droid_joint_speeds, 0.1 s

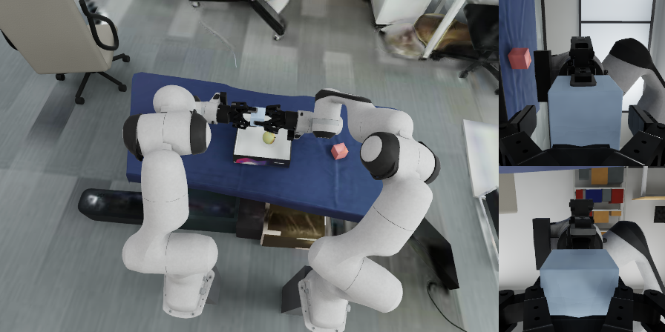R joints -28 44 38 -108 77 112 -8, 593 54 223, 0 100 1, -100 0 1, 43. L joints 5 38 3 -106 -85 82 9, 590 64 222, -3 -100 2, 1 2 100, 85. Camera -157 33 1197, 47 3 -88, 10 -99 2

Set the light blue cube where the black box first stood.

[0.00, 0.00, 0.00, 0.00, 0.00, 0.00, 0.00, 0.96, 0.03, 0.00, 0.01, 0.01, 0.02, -0.03, 0.00, 0.47]
